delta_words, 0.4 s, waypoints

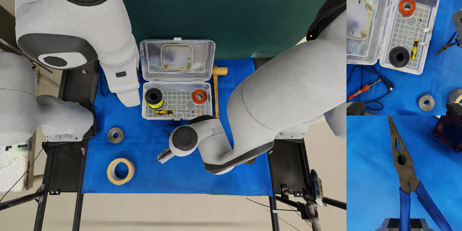R 30 729 29, -2 100 -4, 82 4 57, 10. L -124 453 219, -3 100 0, 22 1 -98, 78. Camera 786, 1 97 23, 100 -1 0

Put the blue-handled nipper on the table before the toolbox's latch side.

R left 7 down 35 tipaway 1 tipleft 1 close 10
